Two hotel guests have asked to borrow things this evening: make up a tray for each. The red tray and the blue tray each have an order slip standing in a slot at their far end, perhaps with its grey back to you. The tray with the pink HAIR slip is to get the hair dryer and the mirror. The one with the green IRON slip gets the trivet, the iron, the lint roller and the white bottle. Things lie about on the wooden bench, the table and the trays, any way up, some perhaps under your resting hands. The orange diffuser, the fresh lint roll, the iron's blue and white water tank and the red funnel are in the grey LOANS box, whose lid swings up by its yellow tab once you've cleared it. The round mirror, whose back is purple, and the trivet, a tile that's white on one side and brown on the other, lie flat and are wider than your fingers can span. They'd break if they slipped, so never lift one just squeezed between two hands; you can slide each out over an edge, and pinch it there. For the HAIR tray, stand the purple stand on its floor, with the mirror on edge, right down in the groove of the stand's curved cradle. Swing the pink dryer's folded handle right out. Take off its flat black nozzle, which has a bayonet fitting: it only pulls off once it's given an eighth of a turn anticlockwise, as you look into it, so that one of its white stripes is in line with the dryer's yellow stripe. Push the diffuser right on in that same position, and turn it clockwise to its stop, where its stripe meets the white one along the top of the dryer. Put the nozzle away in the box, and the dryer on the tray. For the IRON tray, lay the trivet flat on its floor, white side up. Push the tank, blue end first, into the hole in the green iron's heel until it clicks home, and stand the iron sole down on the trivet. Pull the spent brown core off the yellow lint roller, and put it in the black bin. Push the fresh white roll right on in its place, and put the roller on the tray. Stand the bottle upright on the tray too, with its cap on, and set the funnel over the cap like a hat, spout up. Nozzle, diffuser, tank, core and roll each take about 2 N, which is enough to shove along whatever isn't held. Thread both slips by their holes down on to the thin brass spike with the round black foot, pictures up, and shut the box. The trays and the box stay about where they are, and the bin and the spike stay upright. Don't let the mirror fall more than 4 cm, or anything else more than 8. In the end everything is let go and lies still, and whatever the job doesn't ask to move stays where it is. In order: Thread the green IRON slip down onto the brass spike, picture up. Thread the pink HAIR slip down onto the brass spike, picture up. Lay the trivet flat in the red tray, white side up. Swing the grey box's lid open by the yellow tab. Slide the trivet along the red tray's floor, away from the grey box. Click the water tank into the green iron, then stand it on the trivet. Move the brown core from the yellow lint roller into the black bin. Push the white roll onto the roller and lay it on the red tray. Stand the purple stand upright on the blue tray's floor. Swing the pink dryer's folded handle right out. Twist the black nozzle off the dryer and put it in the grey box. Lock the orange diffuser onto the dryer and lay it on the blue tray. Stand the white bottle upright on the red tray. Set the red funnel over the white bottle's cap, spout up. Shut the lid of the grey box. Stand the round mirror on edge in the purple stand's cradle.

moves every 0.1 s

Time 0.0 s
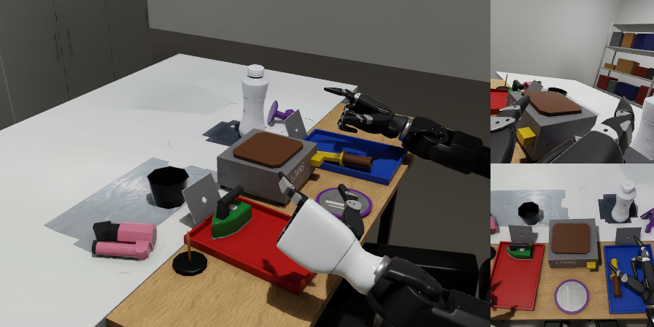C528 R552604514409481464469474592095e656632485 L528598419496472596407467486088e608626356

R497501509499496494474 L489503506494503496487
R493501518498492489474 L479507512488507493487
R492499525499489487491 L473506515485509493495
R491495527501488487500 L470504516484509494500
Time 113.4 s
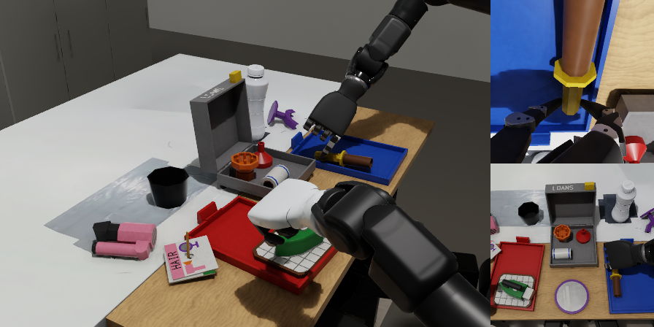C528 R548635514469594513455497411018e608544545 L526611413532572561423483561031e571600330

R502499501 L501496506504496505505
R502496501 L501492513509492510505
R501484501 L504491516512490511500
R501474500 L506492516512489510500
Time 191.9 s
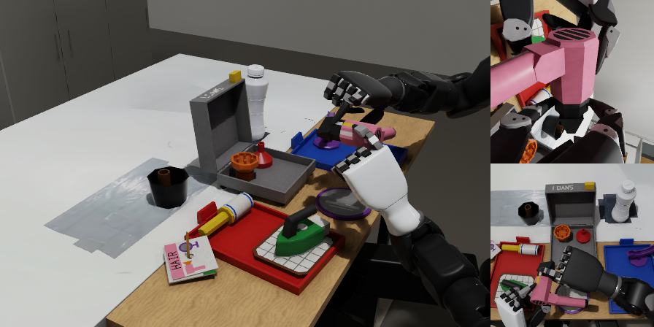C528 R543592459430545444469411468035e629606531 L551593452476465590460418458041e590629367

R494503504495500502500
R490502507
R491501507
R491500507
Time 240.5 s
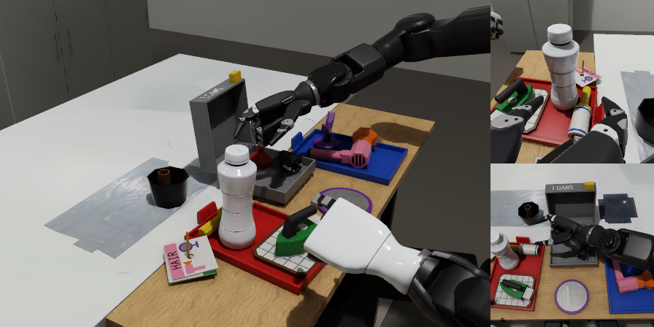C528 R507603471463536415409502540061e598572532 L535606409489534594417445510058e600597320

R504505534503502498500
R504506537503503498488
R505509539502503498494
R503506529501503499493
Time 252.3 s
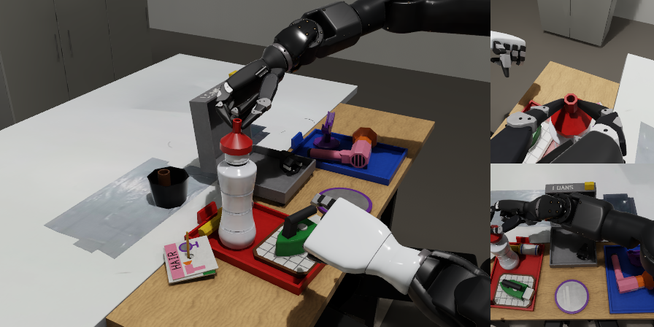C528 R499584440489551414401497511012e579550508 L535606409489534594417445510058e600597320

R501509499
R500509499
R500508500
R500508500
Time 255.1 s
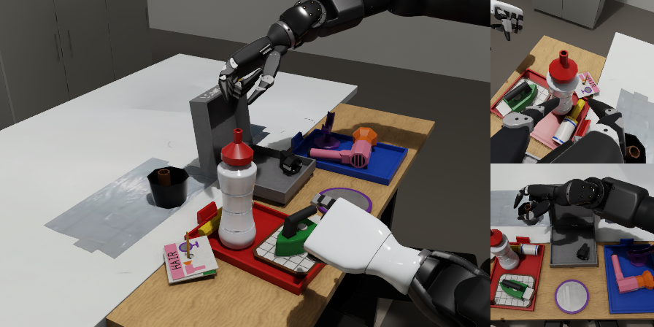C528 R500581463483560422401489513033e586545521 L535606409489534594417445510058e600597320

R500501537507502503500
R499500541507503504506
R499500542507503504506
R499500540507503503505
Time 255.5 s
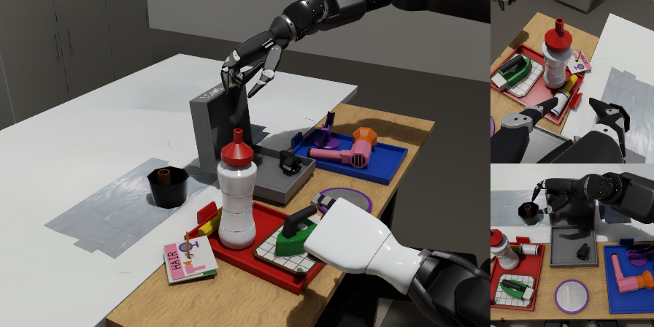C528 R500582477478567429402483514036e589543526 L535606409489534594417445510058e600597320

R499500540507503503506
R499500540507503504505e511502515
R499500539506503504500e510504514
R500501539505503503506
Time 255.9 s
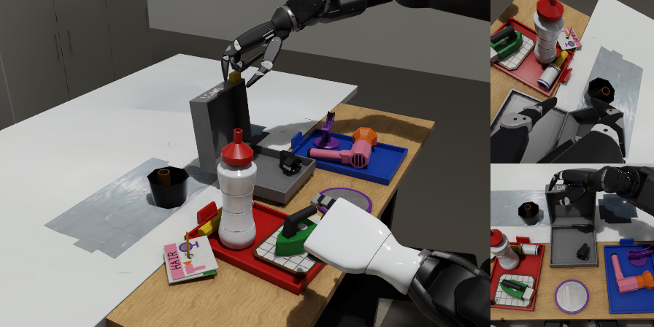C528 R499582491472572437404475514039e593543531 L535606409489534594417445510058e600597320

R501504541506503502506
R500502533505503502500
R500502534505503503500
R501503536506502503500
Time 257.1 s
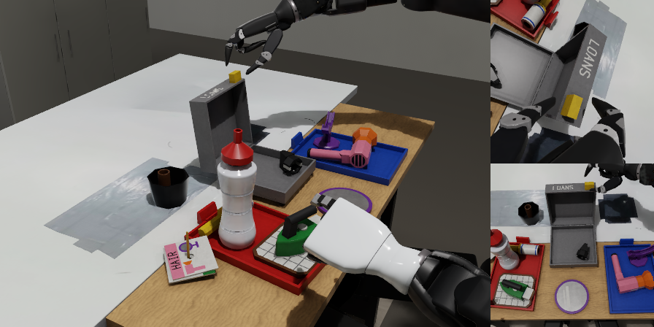C528 R499585519462579453408464514041e598546537 L535606409489534594417445510058e600597320

R501501510
R501501509502501500500
R501501509
R500500509501501501500e502506503
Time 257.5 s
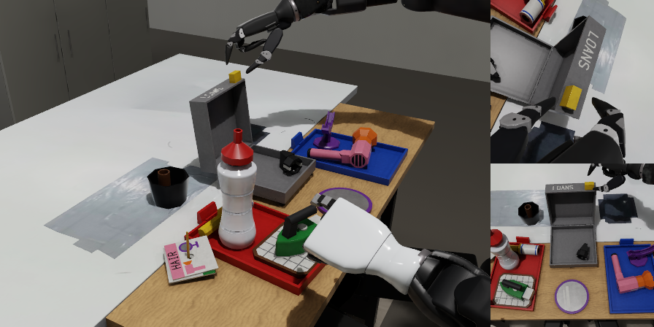C528 R499585522461580455408463514041e598546537 L535606409489534594417445510058e600597320

R500499507e502507503
R501501504
R501502502
R501501502
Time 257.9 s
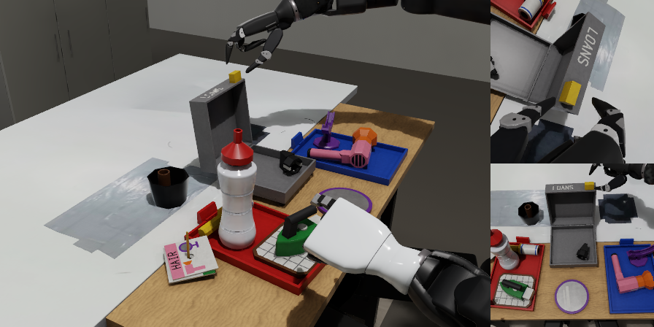C528 R499585523460580455408462514041e598548538 L535606409489534594417445510058e600597320

hold
hold
R501499502
hold
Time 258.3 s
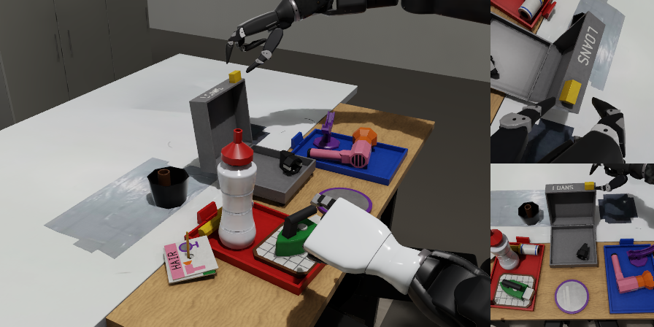C528 R500585524460580455408463515042e599548538 L535606409489534594417445510059e600597320

hold
hold
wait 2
R501508499
R503517498
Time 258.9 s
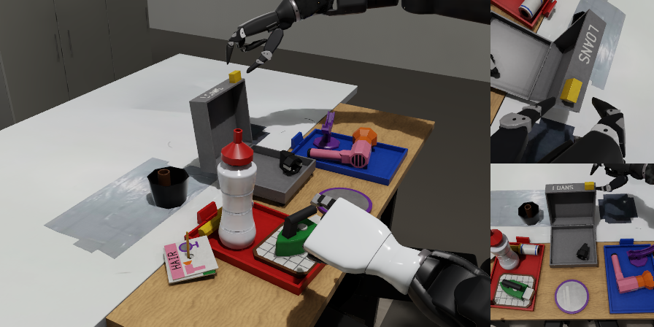C528 R500586524460580456408463515042e599548538 L535606409489534594417445510059e600597320

R505523497
R507524497
R512513495501499499500
R517502493502498499500
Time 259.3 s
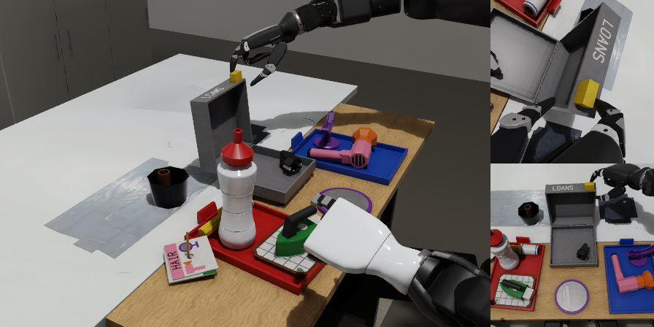C528 R503592521460580456408463514042e602551541 L535606409489534594417445510059e600597320

R523496491504496500500e521494518
R527496489505495499500e522493519
R531498487504495499500
R533499487505495499500
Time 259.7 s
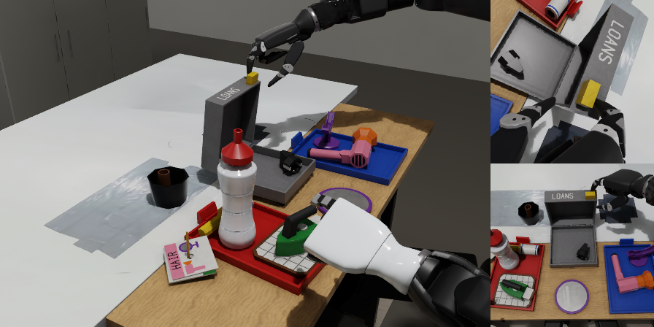C528 R513591516464584459407463507042e609548547 L535606409489534594417445510059e600597320

R532501487505495499500
R532504487505494499500
R531507488505494499500
R530508488505495500500
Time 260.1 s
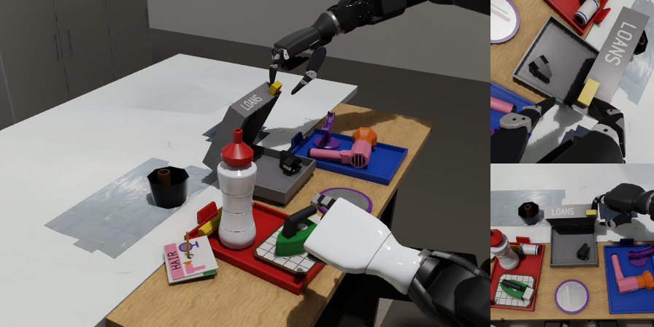C528 R524593511469587463406465497042e616545551 L535606409489534594417445510059e600597320

R529512488506495500500
R531516486506494499500
R530520486505494498500
R529523486505494498500
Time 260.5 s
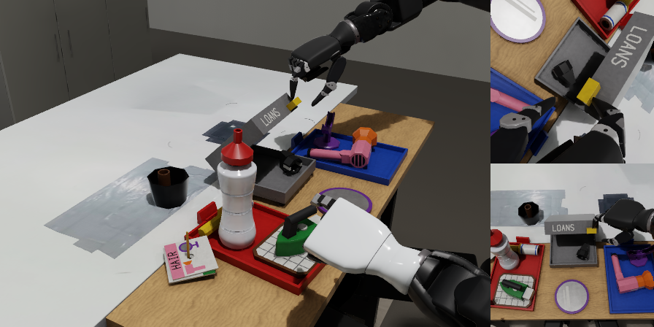C528 R535599505472591469407466487042e620544553 L535606409489534594417445510059e600597320

R521519490503496499500
R519523490503496499500
R519528491505495499500
R517525492503496497500
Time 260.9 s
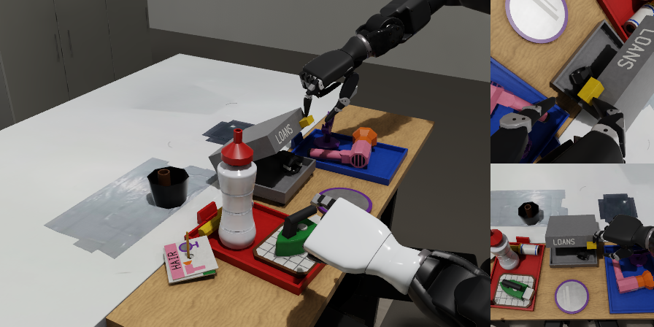C528 R542607502474593473407468479042e621547554 L535606409489534594417445510059e600597320

R515527492503496497500
R514531492505494499500
R513528492503495498500
R511531493503496497500
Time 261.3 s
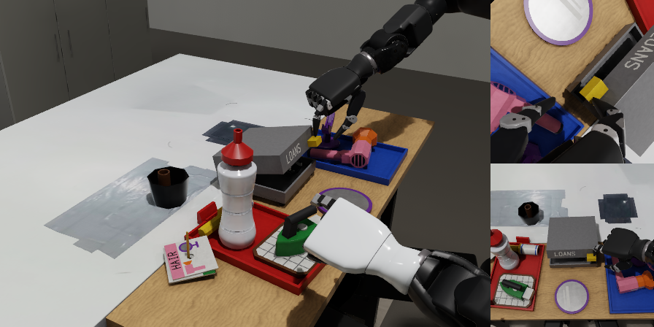C528 R546617501477595477408471472042e620551553 L535606409489534594417445510059e600597320

R508531494504495499500
R507528493503496498500e496520497
R505521495502496498500e498517497
R504517496502497498500
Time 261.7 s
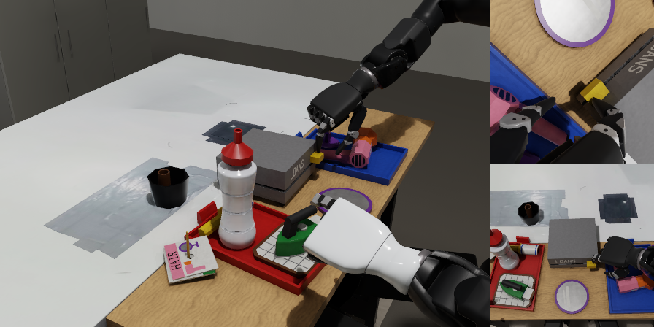C528 R548625500479596481410474466042e619555552 L535606409489534594417445510059e600597320

R503512497
R502506497
R503496497
R506489496
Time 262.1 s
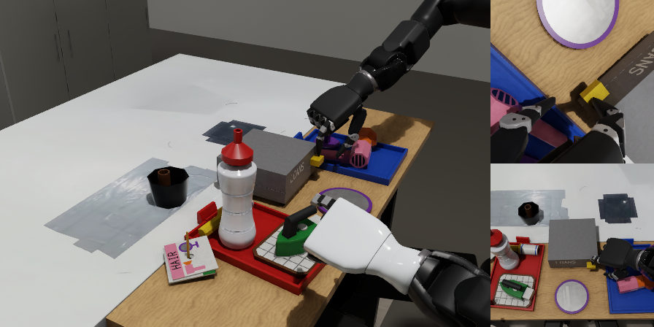C528 R549626499480596482410475465042e619556552 L535606409489534594417445510059e600597320

R506483496
R505480497e507493504
R501485500e506497503
R500494501
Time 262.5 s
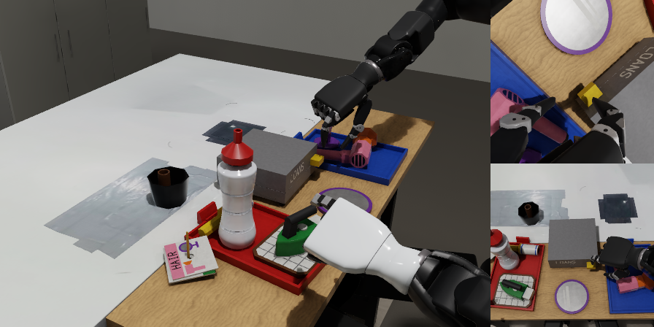C528 R550620498480596481410475464042e620554553 L535606409489534594417445510059e600597320

hold
hold
hold
R498502493504492503500 L500501489500496500500
R495504487508486505500 L500502479500492500500
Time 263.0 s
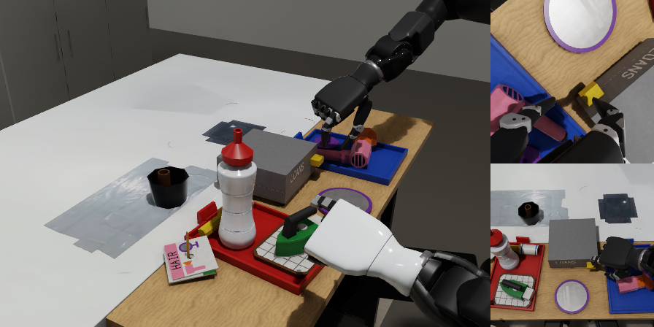C528 R550621497479597485413475458042e620554553 L535606407486534593417445508059e602596319

R494505482509483505500 L501503472500490499500
R492502480509482507500 L502504471500489499500
R492502481508482507500e486504491 L502504471500489499500
R492502481508482508500e487506491 L502504471500490499500
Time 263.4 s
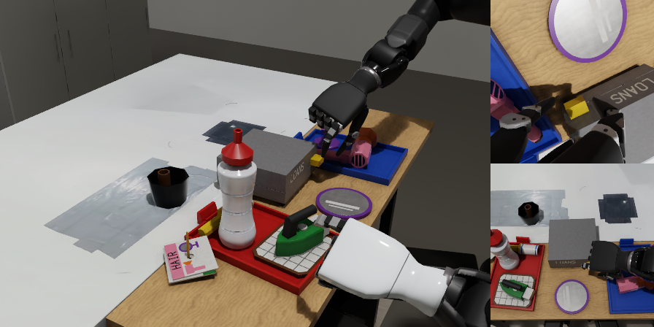C528 R547622491472596492429474435042e614554549 L535606396474533591417445496059e611592317

R492505482508484508500 L501504471500490499500
R493507480509484508500 L501504471500489499500
R493508478509484508496 L502504471500489499500
R491507477509484509500 L502504470500489499500
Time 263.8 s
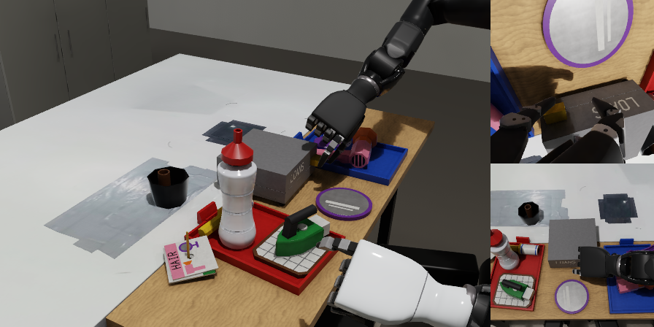C528 R544625486462592499447477419042e608555546 L534607385462534586418445485059e618589317

R491509477511486509500e482510484 L501503481500493499500
R491510477512487508500e482512483 L501502493
R496509482507492504500
R497510485506493502500
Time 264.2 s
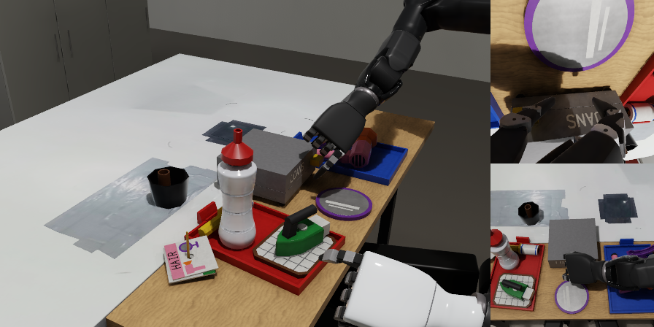C528 R541627480452588505462484409042e603558541 L535608382459534584418445482059e621588317

R496509488508493503500
R496509489508493503500
R497505489506494502500
R496504492506495502500
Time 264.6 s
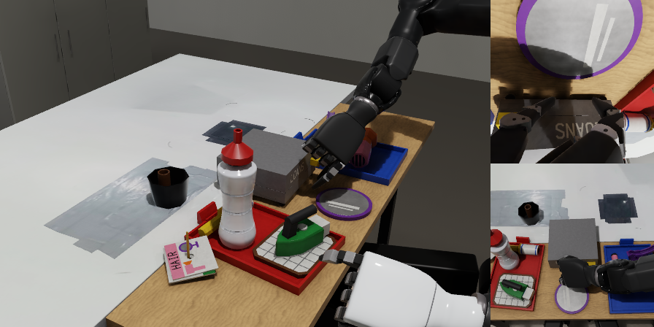C528 R540631477449585510469492405042e599558537 L535608382458534584418445482059e621588317

R495505493507494502500e493505492 Le503503503
R496505493507493502500e493505492 Le503503503
R496505492506494502500
R499506494505495501500
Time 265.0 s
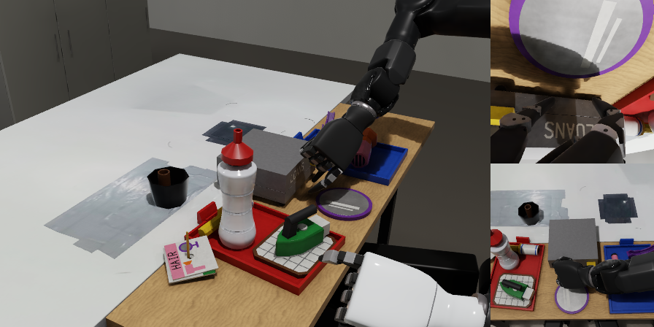C528 R538632475445582514476500403042e596559535 L535608382457534584419445481059e622589317

R500504496503497500500
R500502497
hold
hold
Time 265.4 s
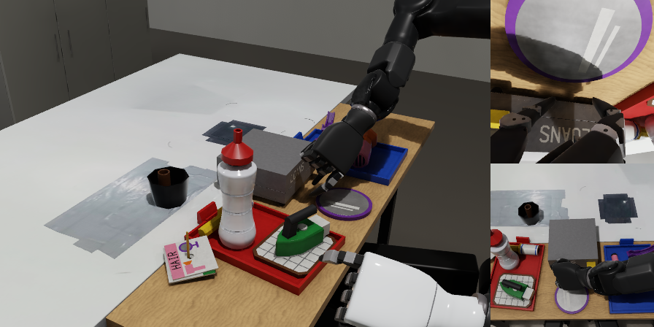C528 R538633475445582514478502402042e596560533 L535608382458534584418445481059e622589317

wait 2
R500509500
R500517500499500500500
R502518499
R504518497
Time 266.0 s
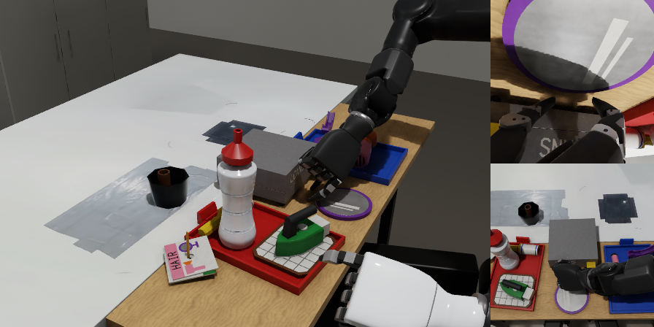C528 R537637476444582515478503402042e596562533 L535608382458534584418445481059e622589317

R508510496
R512504495
R518503495
R520503494
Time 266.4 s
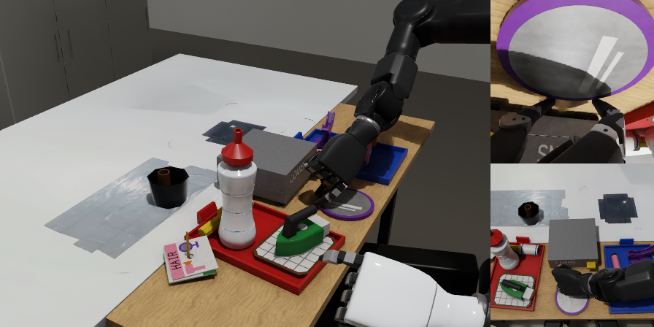C528 R540638474443581514478502402042e596564533 L535608382458534584418445481059e622589317

R522504495e510513507
R522504495e511515508
R524505495
R525506495499501497500
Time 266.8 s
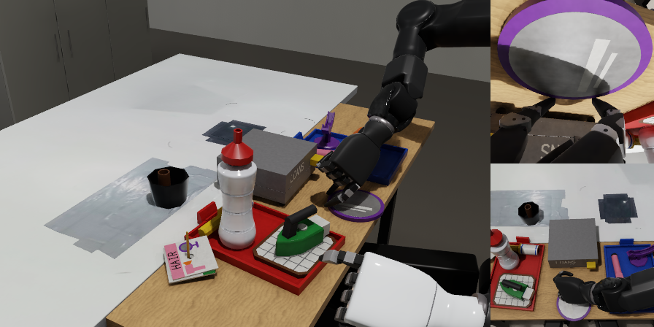C528 R546637472442580515478502403042e599567535 L535608382458534584418445481059e622589317

R522506495
R519506495e509514504
R509495498e507505506
R502484500498500497500
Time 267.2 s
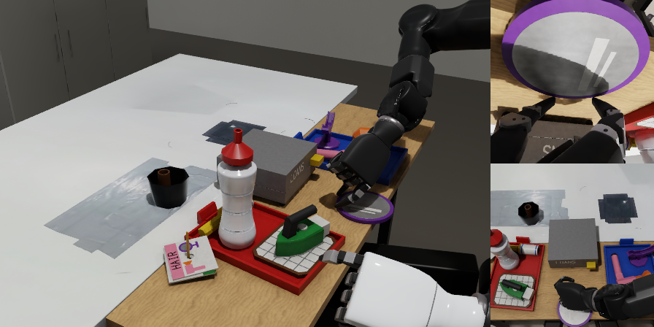C528 R551637471445582514477502403042e601569537 L535608382458534584418445481059e622589317

R497480501493505496500
R494480500489509495500
R496487499486511494500
R498492498485512493500
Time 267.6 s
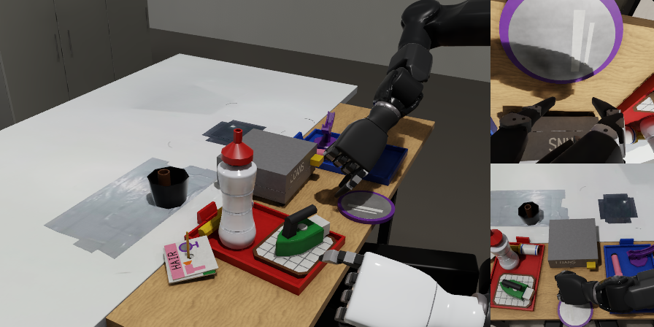C528 R550631470454588508466491406042e603568539 L535608382458534584418445481059e622589317

R500494499485513492500
R501496499485513492500e515519507
R502495499485512493500e517521507
R505498499484512491500
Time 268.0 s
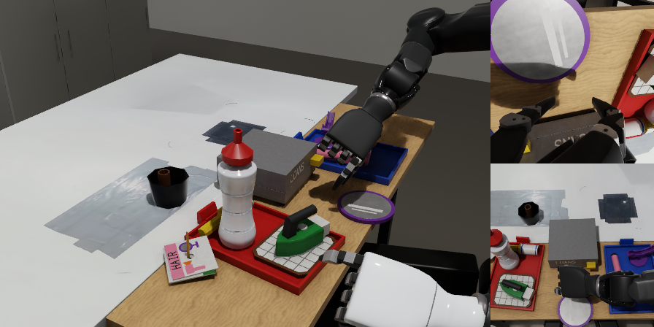C528 R550627469463593496450476417042e607573541 L535608382458534584418445481059e622589317

R507499500484512490500
R505497500484512491500
R505495500484511492500
R507495499484510492500e521522505
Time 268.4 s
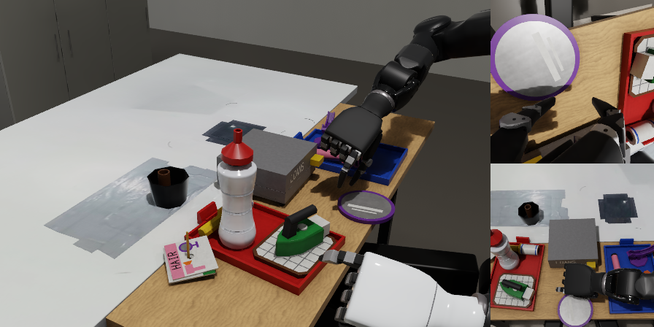C528 R552625468473594480436467431042e612577543 L535608382458534584418445481059e622589317

R505498500490507495500e516518503
R505504501496503497500
R504504500
hold
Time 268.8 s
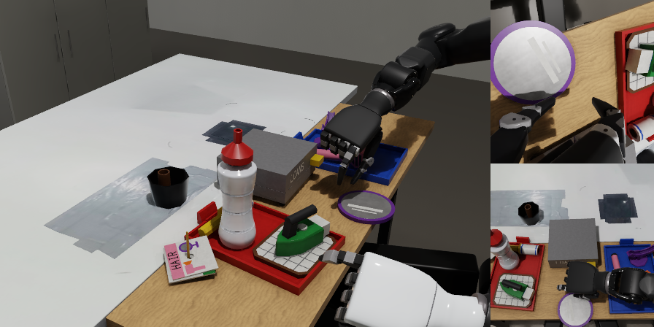C528 R552625468475594476432465436042e616581543 L535608382458534584418445481059e622589317

hold
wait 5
R513498505493500498500
R527496511486501496500
R526500515488502497500
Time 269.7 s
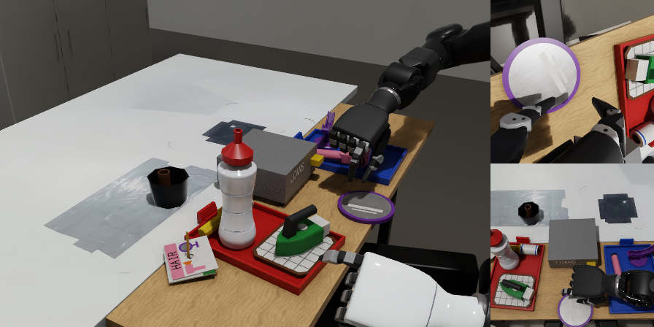C528 R558624469478591465431460440042e623582546 L535608382458534584418445481059e622589317

R528502517488503495500
R533499515484503493500
R522500512490503496500
R520502513491505494500
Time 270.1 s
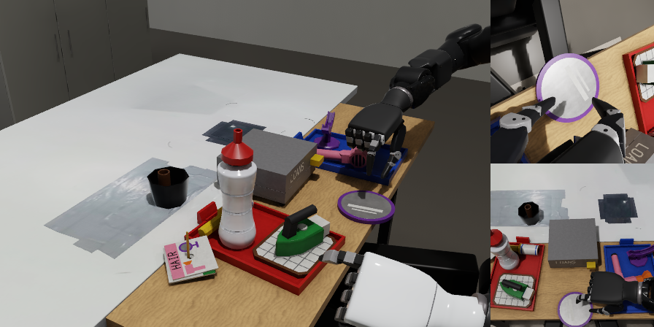C528 R568623473483585450426455450042e636583551 L535608382458534584418445481059e622589317

R523497507486506492500
R525496508484507491500
R524498508485507490500
R520499506487506491494
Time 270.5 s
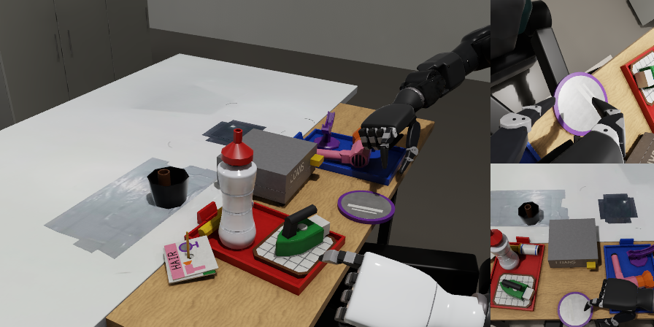C528 R577621475488574434417456466041e646584553 L535608382458534584418445481059e622589317

R517499505490506492494
R516498504488507491492
R517496504486508490494
R516498504486508489500
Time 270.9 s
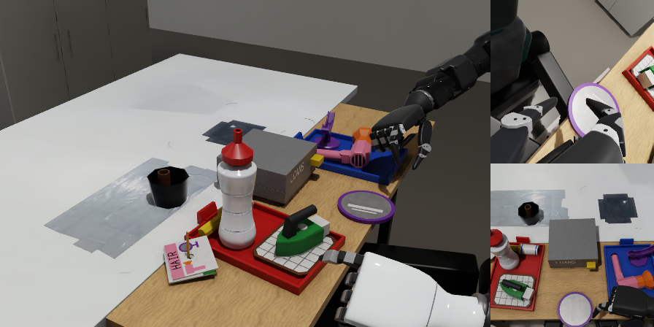C528 R583619476490562422409463482031e655585553 L535608382458534584418445481059e622589317

R516499503486508488500
R513499503486509488500e523507496
R512499502487509488500e523507496
R511501502487508488500
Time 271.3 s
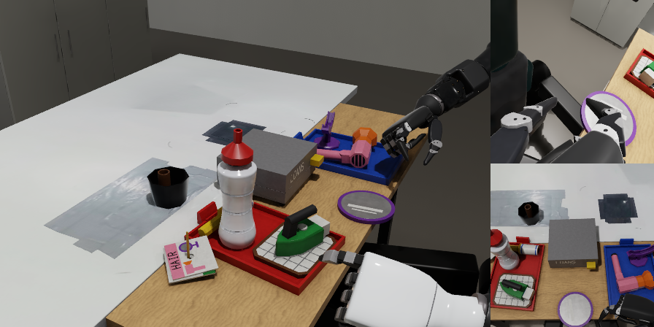C528 R587618476489547412403476499031e662587552 L535608382458534584418445481059e622589317

R510502502487508487500
R508502502487509487500
R507501502487509487500
R507502502488509487500
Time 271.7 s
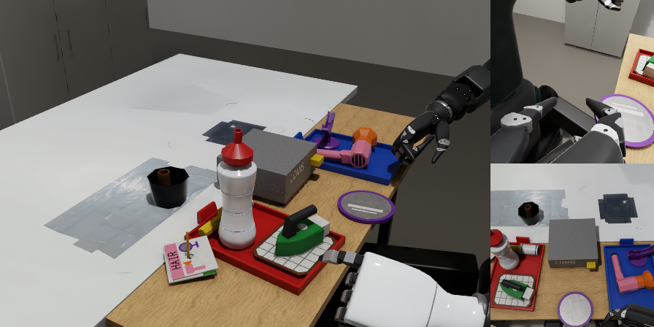C528 R590617477486531406401495513031e668588551 L535608382458534584418445481059e622589317

R506502502488508487500
R506502501487508487500
R505503502488508487500
R505504501488508486500
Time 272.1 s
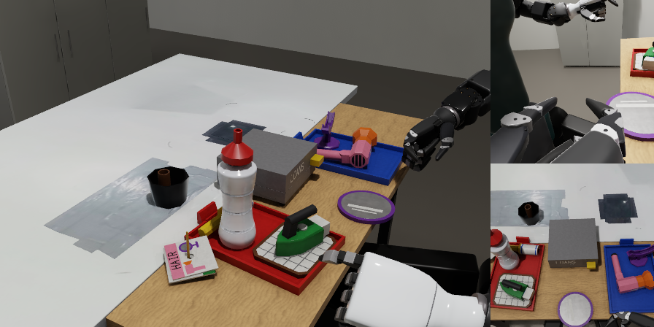C528 R592617477480516403404516523031e672589550 L535608382458534584418445481059e622589317

R504504501488508487500e514507493
R504505501487508487500e514508492
R504505500487508486500
R504506498487507486500
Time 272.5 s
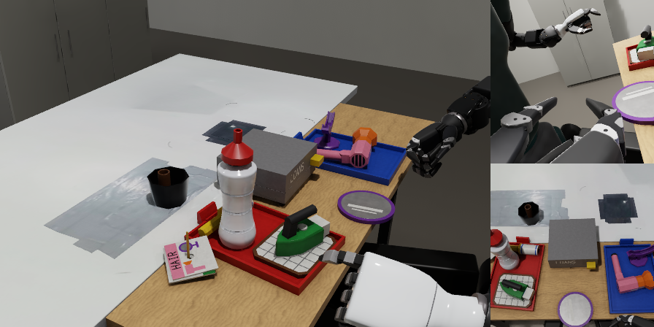C528 R593619478471503404412539528031e677591548 L535608382458534584418445481059e622589317

R503505499487507487500
R502506499487508487500
R502506499487508487500
R501506498487507487500
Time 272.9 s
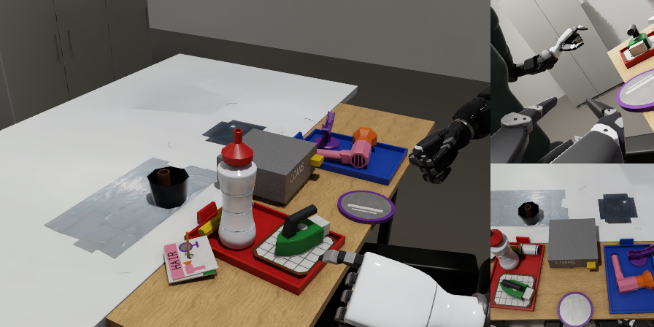C528 R594620478460491409424559527031e679592546 L535608382458534584418445481059e622589317

R501507498487507487500
R500507497488507487500
R499508497488507486500
R498509496487507486500
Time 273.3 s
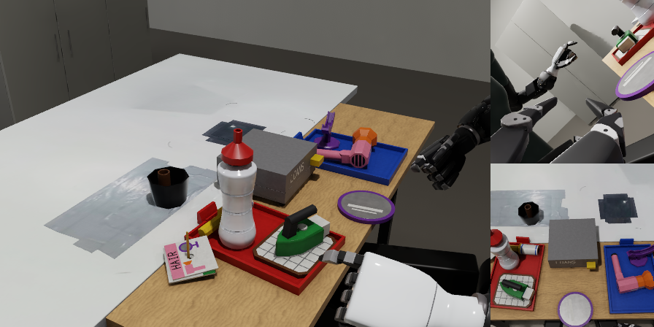C528 R593623478448483416440577522031e681594544 L535608382458534584418445481059e622589317

R497510495488507486500
R496512494488506486500
R495511493488506487500
R493513493489507486500
